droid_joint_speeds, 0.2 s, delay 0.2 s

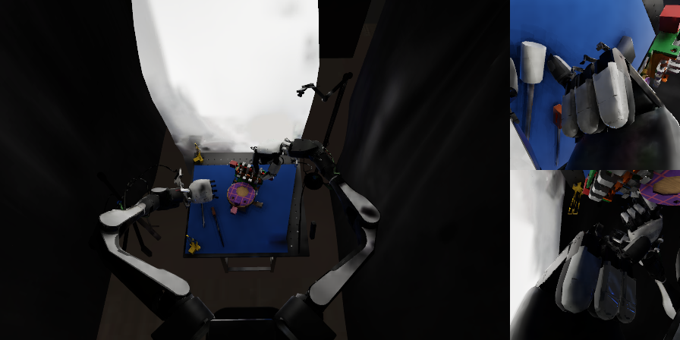R joints -2 -75 96 66 -45 -109, 481 -49 188, -64 64 -43, -72 -69 5, 26, tips 47 100 66, 49 48 71, 27 75 4, 40 74 -11, 54 71 -26. L joints 44 -60 82 63 -45 47, 480 206 14, -2 -2 -100, 17 -99 1, 34, tips 29 -106 72, 29 -47 75, 13 -73 13, 26 -76 -3, 41 -77 -14. Camera -139 -24 1206, 53 0 -85, 0 -100 0

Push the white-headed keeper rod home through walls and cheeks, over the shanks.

[0.00, 0.00, 0.00, 0.00, 0.00, 0.00, 0.68, 0.000, 0.000, 0.000, 0.000, 0.000, 0.000, 0.000, 0.000, 0.000, 0.000, 0.000, 0.000, 0.000, 0.000, 0.000, -0.02, 0.01, -0.01, 0.02, 0.00, -0.03, 0.69, 0.000, 0.000, 0.000, 0.000, 0.000, 0.000, 0.000, 0.000, 0.000, 0.000, 0.000, 0.000, 0.000, 0.000, 0.000]
